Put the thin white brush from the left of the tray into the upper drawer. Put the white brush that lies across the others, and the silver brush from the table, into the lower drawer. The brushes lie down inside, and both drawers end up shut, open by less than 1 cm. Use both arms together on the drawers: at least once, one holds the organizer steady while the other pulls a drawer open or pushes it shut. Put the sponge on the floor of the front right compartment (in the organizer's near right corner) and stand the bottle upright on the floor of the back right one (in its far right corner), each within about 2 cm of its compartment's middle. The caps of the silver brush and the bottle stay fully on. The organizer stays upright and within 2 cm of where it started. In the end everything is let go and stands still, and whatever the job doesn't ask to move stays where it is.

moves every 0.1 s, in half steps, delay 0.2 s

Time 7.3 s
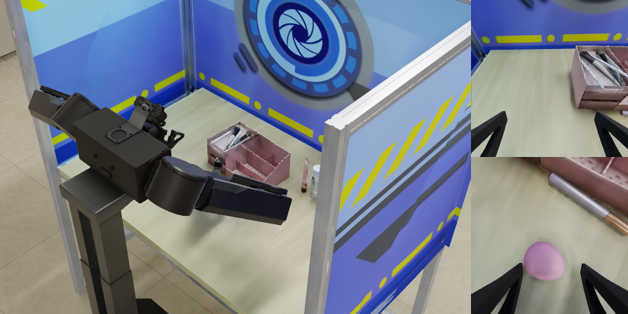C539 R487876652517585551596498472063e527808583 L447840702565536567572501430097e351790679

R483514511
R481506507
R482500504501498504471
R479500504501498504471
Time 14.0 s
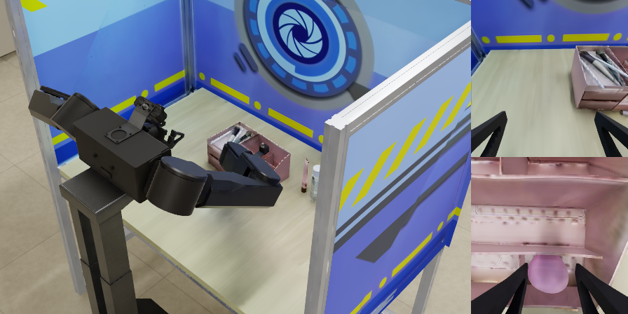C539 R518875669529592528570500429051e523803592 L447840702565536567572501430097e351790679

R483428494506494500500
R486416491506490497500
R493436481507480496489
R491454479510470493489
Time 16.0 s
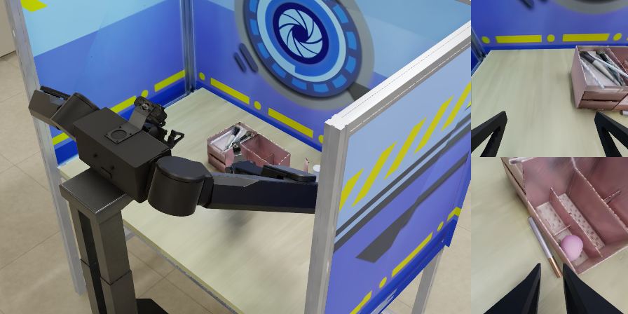C539 R506858657499573569597485518024e546786571 L447840702565536567572501430097e351790679

R525512482506468480500
R525512482508468482500
R526512484508472482500
R525514482505474482500
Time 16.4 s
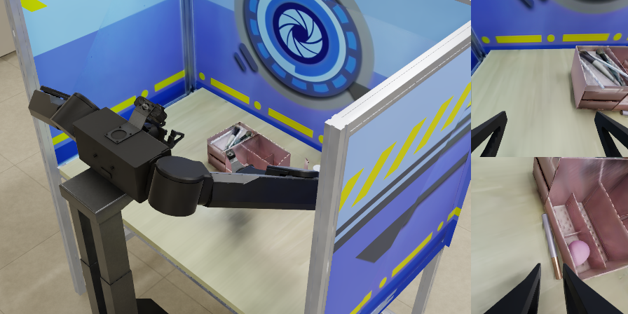C539 R504860655486568572585472544024e547782570 L447840702565536567572501430097e351790679

R520516492503482486500e503506486
R520518501503492492500e500518486
R518518505503500497500
R514518500
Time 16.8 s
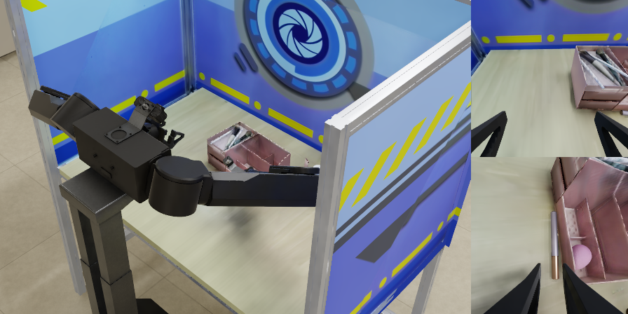C539 R505863654481567572576463554024e547781570 L447840702565536567572501430097e351790679

R508514506
R503514506
R494516508e494522500
R493514507e493524498
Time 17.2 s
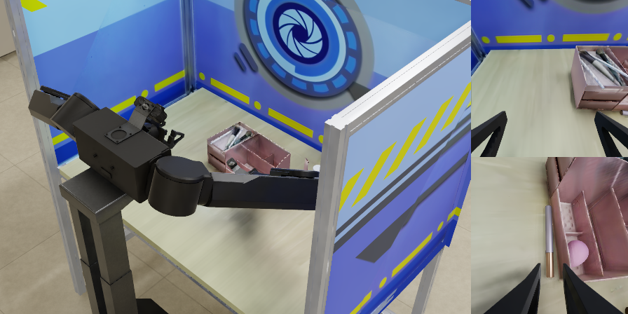C539 R508865655483567572576462553024e547783570 L447840702565536567572501430097e351790679

R498510504
R503504503
hold
hold
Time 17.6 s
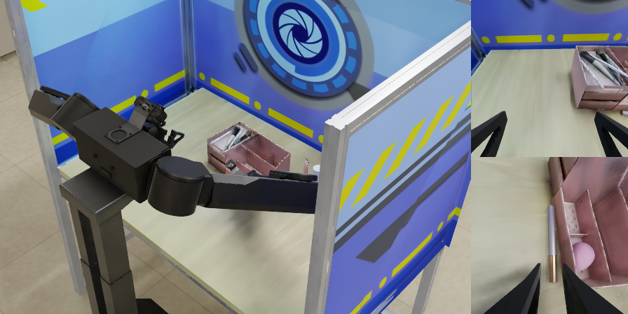C539 R507867655482567572576463554024e546786570 L447840702565536567572501430097e351790679

hold
hold
hold
hold
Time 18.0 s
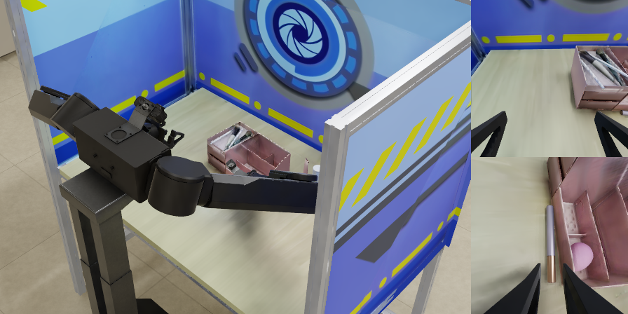C539 R507867656482567572575462554024e546786570 L447840702565536567572501430097e351790679

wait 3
R497512508
R495524518500498500500
R495532524 L503502497507504507500
R499534525 L506504494514510512500
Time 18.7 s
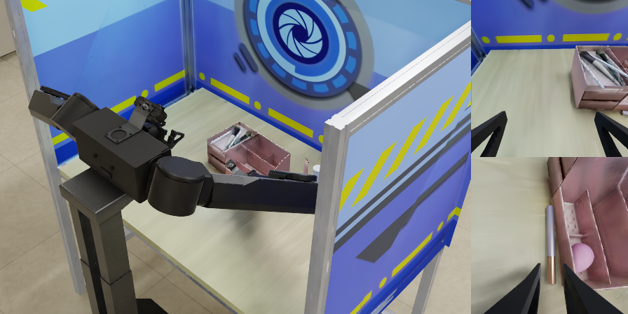C539 R506869657481567572575462555024e545787572 L447840702565536567572501430097e351790680

R505534523 L512508489521514516500
R504532521499500499500 L510512490523516522500
R502526517 L512518489523516525500
R502520514 L511516495526516525500
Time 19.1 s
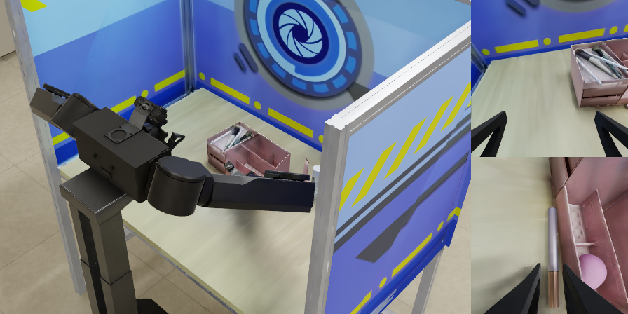C539 R505874662481567572574462555024e541790576 L448840700567534566565516426097e353789681

R501516510 L510520493525516523500
R500516508 L513518493525518523500
R500510506 L514520492525516523500
R501506501 L517518492525516523500
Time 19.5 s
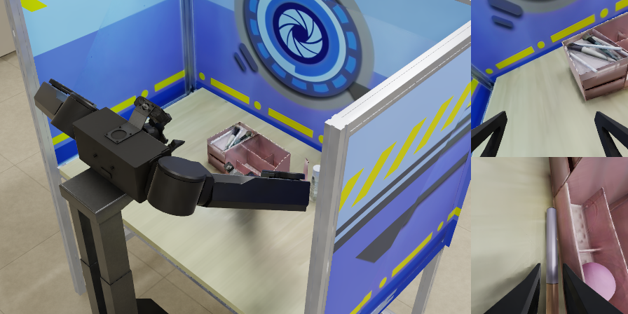C539 R505877665481567572574462555024e539792579 L449841698569533565551541425097e357787684

R502504496499500501488 L519520488525518523500
R502504496499500501488 L517518489525518523500
R503502497500500500489 L517518492525516523500
R503502497500500500495 L519518491525518523500
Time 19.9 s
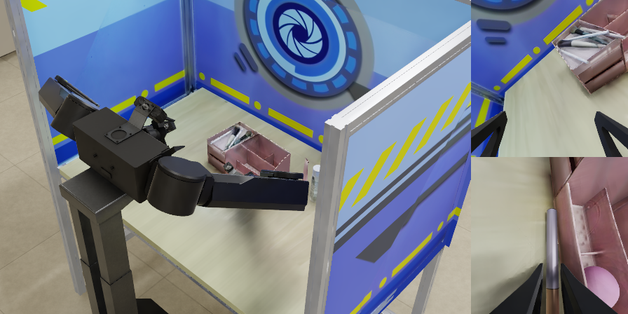C539 R505878666481567572574462555016e538793580 L451842697571532563534562429097e361785686

R496480493e510496485 L526518489526518522500
R492460488 L529516489526516522500
R485440481501502504504 L540520487526516522500
R485430476500506506500 L550516486528516521500
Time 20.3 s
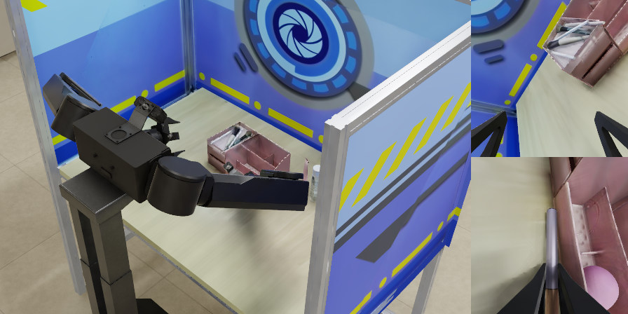C539 R504877665481568571574462555012e539793579 L454844694573533560515578440097e365784687

R492432477501518510500 L560520485528516521500
R491442476502526514500 L568518482531516521500
R487462466500530517500 L571518482531514521500
R484474460497532520500 L574518482529514519500
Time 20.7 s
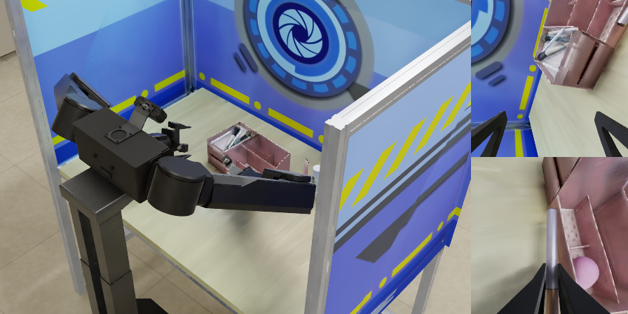C539 R504866662489568573582465545012e543791573 L464846691574532559493591459097e375786689

R483478459497532520500 L571518491525512515500
R487472463498532518500 L567518498521510510500
R488470464498532518500 L558520514515506507500
R488472464498532518500 L554522526507504504500
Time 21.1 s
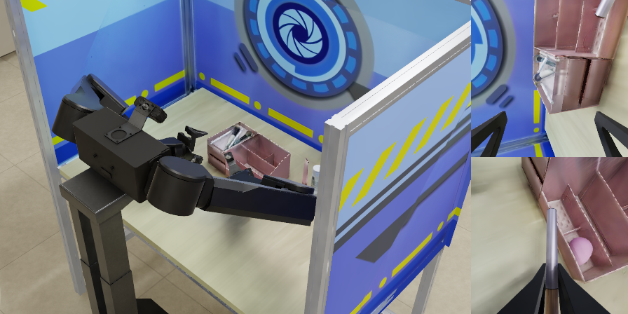C539 R504863655501569572594475523012e544795566 L476849688575531559480595476097e387788691

R487472463498532521500 L546520534
R490472463499532520500 L539514535
R491472464498532518500 L525508520
R491476467497528517500 L518500510
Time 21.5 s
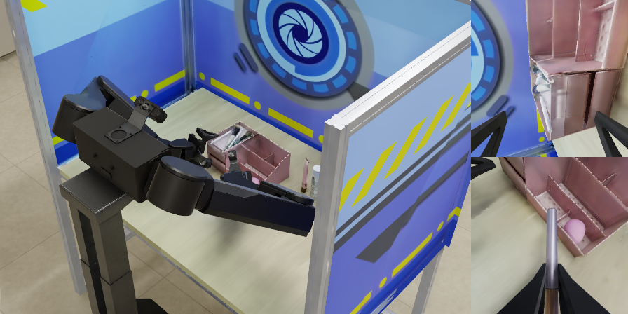C539 R504860649511571569599486499012e543799562 L483853693575532558477595479097e393789690

R488478478500518511500 L513498502
R489480483501514510500 L514498500
R491482484501514510500 L514498500
R489482483500514511500 L514498500
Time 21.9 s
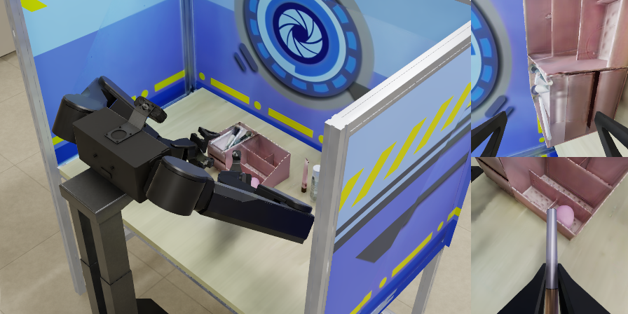C539 R505858645518574565598492483012e543803560 L484854694575531558477595479097e395789690

R488484484498512510500 L510498499
R485484493501506507500 L504500502
R483484494503506509500
R483484491501510510500
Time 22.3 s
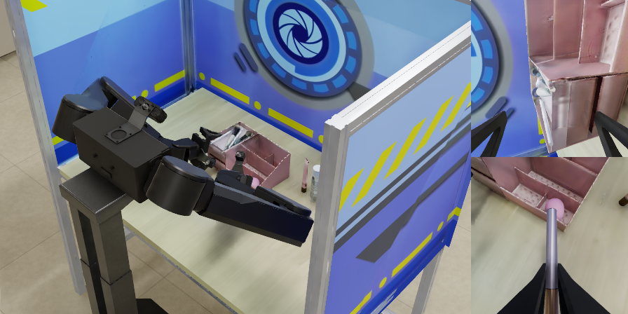C539 R506856641522575562596495471012e542804559 L485853694575531558477595479097e396790690

R483486494501506507500
R482486501
R484490501
R489492500
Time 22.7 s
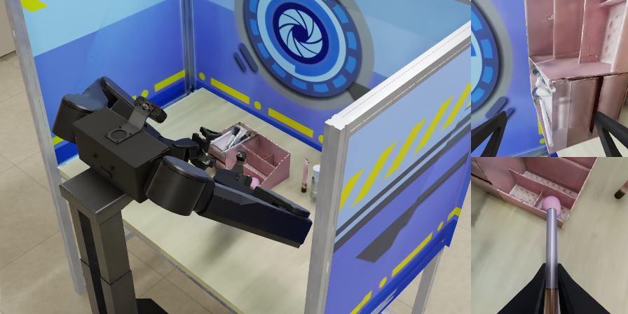C539 R506855640524576561594498466012e541805559 L485853694575531558477595479097e396790690

R489492500
R489492500
R492492500
R496494501
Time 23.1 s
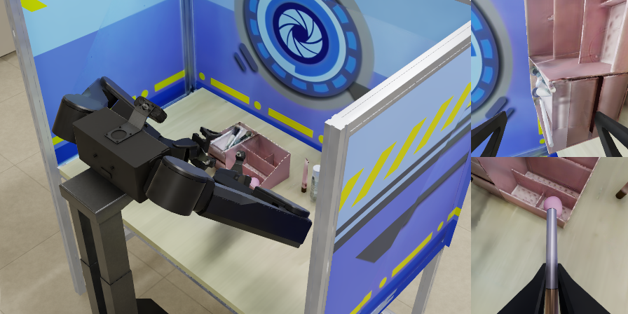C539 R505855640523576561594498466012e541805560 L485853694575531558477595479097e396790690

hold
hold
hold
L507506499
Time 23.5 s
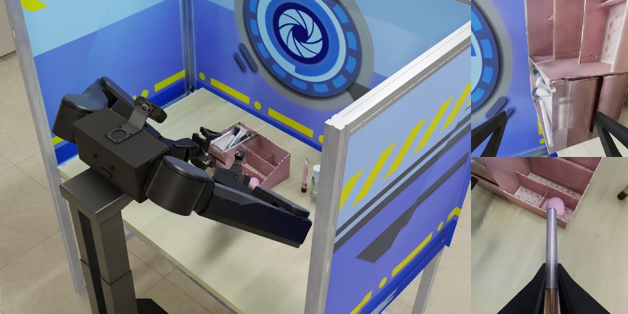C539 R504854640522576562594499467012e541805559 L485853694575531558477595479097e396790690

L513512499
L511512497
L506512500
L503512506
L506512506
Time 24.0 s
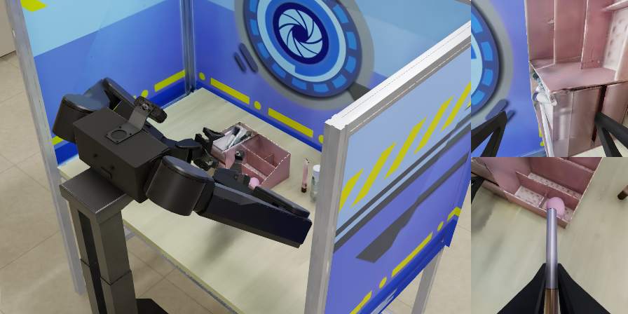C539 R504854640522576562594499467012e541805559 L488854694575530558478595480097e398791690

L506512506
L506512506
L503510506
L500510503
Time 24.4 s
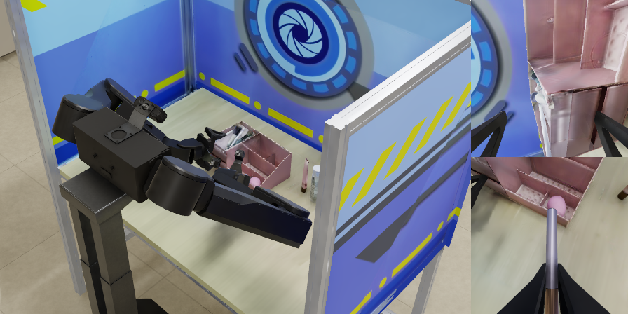C539 R504854640522576561594499467012e541805559 L490855696576530558478595480097e399791690

L497508500
L496508498
L496508498
L496508498
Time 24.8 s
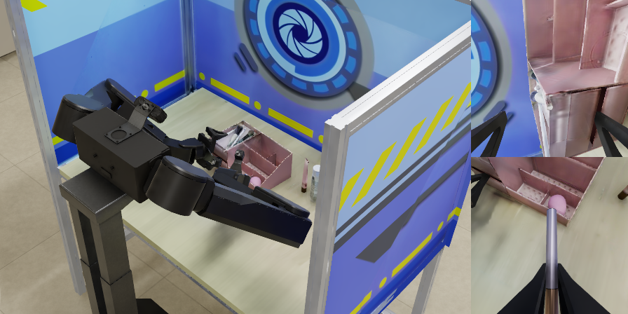C539 R504854640522576561594499467012e541805560 L490855697575530559478595480097e400791689

L496508498
L496508498
L497506497
L497504497
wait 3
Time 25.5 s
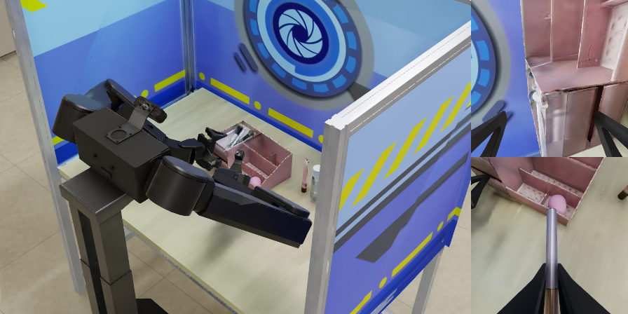C539 R504854640522576561594499467012e541806560 L490856697575530559478595480097e400792689

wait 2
L499496496500504500500
L496490496500506500500
L493492498
L496492498
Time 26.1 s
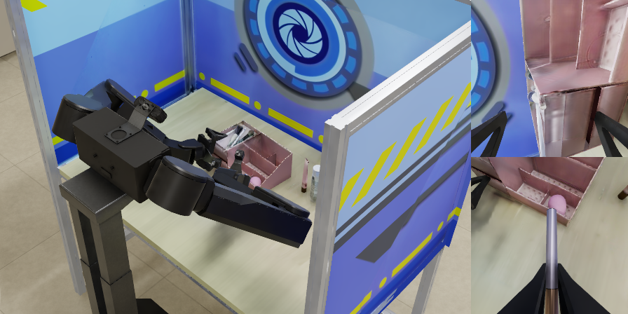C539 R504854640522576561594499467012e541806560 L490856696576531557477595480097e400792689

L496492501
L496492501
L496492501
L496492501
L496492504
L497492506
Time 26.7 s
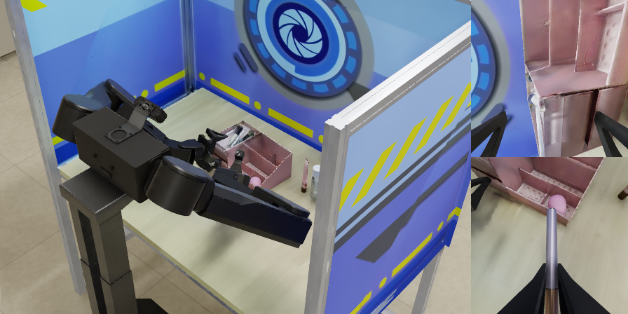C539 R504854640522576561594499467012e541806560 L490856695577531556477595479097e400792689

L500494503
hold
hold
hold
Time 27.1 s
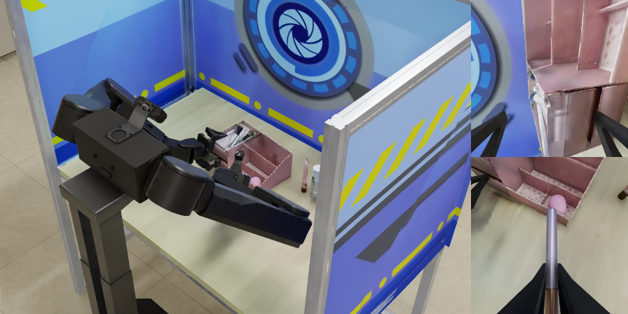C539 R504854640522576561594499467012e541806560 L490855696577530557477595479097e399791690

L503500503
L506502506
L507502507
L510502510503502500500
L508502509
L505504511
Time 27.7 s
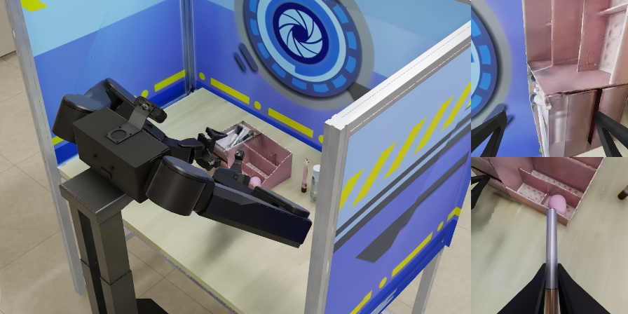C539 R504854640522576561594499467012e541806560 L491855695578530555477595480097e399791690

L503504509
L504504507
L504504507
L504504507
L501504507
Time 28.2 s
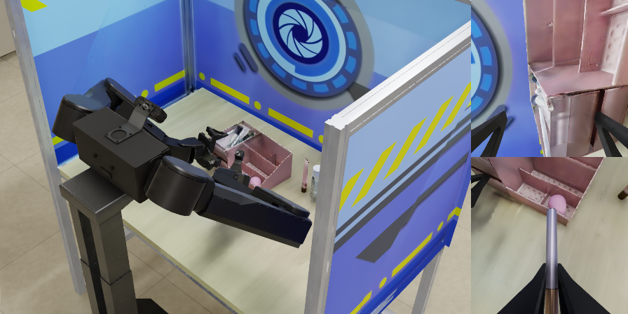C539 R504854640522576561594499467012e541806560 L491855696578530555477595480097e399791690

L500504506
hold
hold
hold
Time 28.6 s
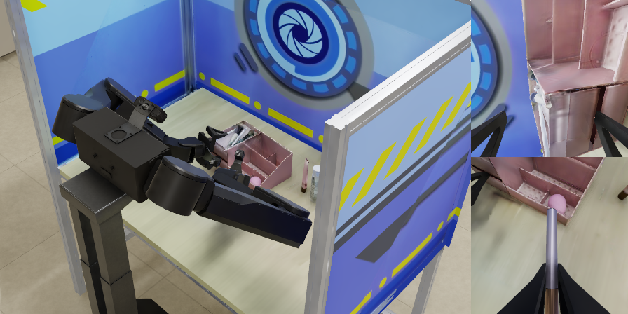C539 R504854640522576561594499467012e541806560 L490855697577530556477595481097e399791690

hold
hold
L502502496
hold
L502500496
hold
hold
L503500497
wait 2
L503502500
L503504503
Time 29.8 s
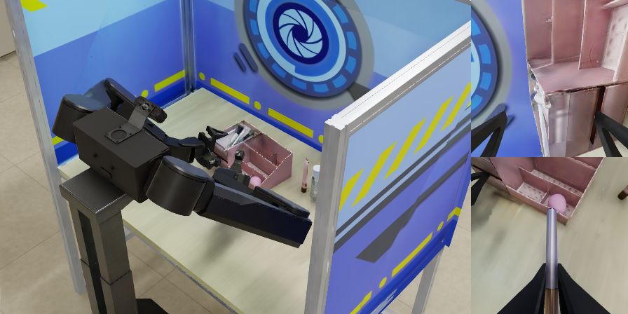C539 R504854640522576561594499467012e541806560 L491855697577530556477595481097e399791690

L504504504
L501504504
L499504501
L499504501
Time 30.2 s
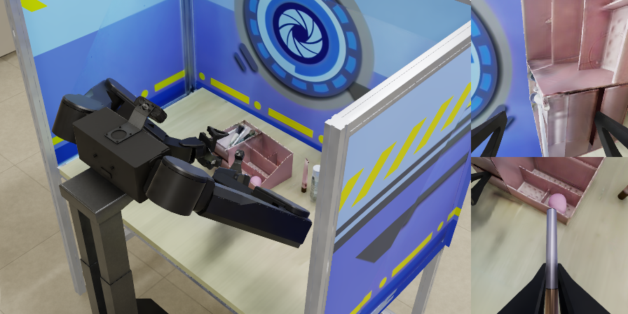C539 R504854640522576561594499467012e541806560 L491855698577529556477596482097e400791690

L499504501
L497504500
hold
hold
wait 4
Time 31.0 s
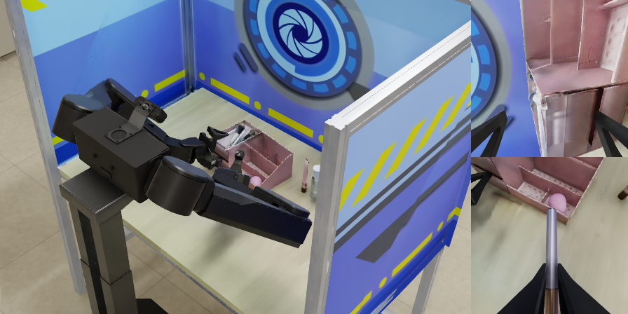C539 R504854640522576561594499467012e541806560 L491856698577530556477595481097e400791690

hold
L500498500
L501496501
L501496501
L501496501
L501496501
L501496501
L501496501
L501496501
hold
L499496501
L499494501
L500494503
L503494500
L503494500
L503494500
L503494500
L503494500
L501496499
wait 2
